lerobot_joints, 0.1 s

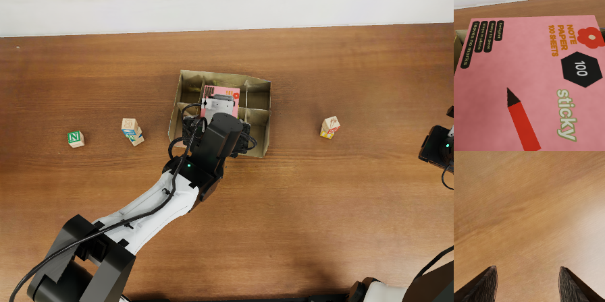R joints -31 84 73 -57 -2 0, 295 -411 181, 32 -18 -93, -49 -87 0, 44. L joints -37 97 55 2 -22 -16, 404 34 134, 80 -12 -58, -15 -99 -1, 94. Camera 32 33 899, 37 -2 -93, -3 -100 1
{"right_j1.pos": -31.0, "right_j2.pos": 84.0, "right_j3.pos": 72.9, "right_j4.pos": -56.5, "right_j5.pos": -1.7, "right_j6.pos": -0.4, "right_grip.pos": 44, "left_j1.pos": -36.7, "left_j2.pos": 96.9, "left_j3.pos": 55.3, "left_j4.pos": 2.3, "left_j5.pos": -22.4, "left_j6.pos": -16.2, "left_grip.pos": 93}

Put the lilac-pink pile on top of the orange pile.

{"right_j1.pos": -31.0, "right_j2.pos": 84.0, "right_j3.pos": 72.9, "right_j4.pos": -56.5, "right_j5.pos": -1.7, "right_j6.pos": -0.4, "right_grip.pos": 44, "left_j1.pos": -38.1, "left_j2.pos": 92.8, "left_j3.pos": 51.7, "left_j4.pos": -1.0, "left_j5.pos": -22.9, "left_j6.pos": -17.1, "left_grip.pos": 94}
